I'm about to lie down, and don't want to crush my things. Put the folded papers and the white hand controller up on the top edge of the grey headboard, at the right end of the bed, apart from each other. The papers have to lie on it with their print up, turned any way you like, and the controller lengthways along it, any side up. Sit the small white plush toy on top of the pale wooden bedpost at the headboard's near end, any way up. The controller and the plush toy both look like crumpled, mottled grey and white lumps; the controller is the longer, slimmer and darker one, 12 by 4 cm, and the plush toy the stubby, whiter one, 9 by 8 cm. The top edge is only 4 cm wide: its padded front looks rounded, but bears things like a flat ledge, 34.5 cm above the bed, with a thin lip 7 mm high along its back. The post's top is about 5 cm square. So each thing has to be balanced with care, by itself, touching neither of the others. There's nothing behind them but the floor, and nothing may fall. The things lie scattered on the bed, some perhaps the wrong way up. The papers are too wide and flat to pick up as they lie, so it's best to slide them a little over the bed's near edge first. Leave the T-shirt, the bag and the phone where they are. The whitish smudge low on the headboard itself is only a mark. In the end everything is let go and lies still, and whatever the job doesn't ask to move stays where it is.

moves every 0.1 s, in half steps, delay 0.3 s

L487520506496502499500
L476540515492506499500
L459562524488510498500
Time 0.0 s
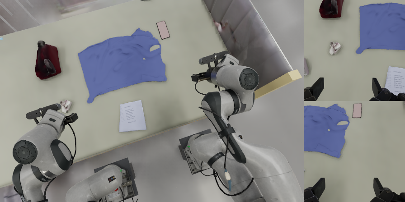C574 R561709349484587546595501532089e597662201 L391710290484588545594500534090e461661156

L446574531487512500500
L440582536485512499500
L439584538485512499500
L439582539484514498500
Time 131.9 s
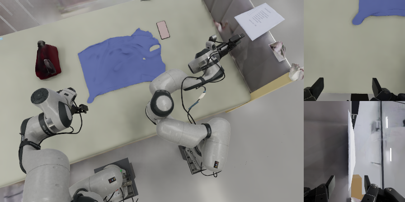C574 R632724415585485551486401495059e505701300 L392746300500600500594500533090e439634199

hold
hold
hold
hold
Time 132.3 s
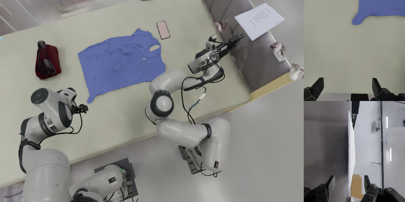C574 R631724414585485551486401495059e505701299 L392746300500600500594500533090e439634199

hold
hold
hold
hold
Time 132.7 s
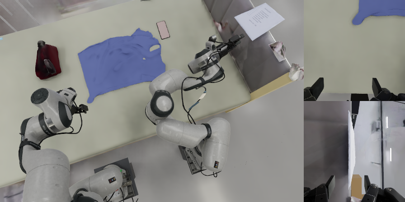C574 R631724414585485551486401495059e505701299 L392746300500600500594500533090e439634199

hold
hold
hold
hold
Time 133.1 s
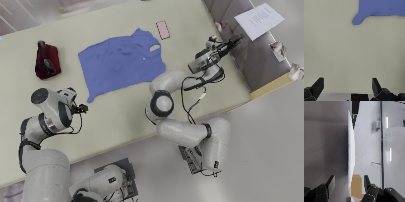C574 R631724414585485551486401495059e505701299 L392746300500600500594500533090e439634199

done
